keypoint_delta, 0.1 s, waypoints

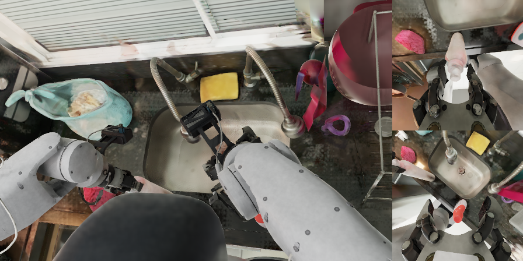R -165 673 213, -39 81 43, 83 12 54, 109. L -433 745 178, 0 100 0, 97 0 -24, 45. Camera 978, -31 88 36, 94 33 0

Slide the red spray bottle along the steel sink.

R491529495472470490454475527 L499502499473500494528500501
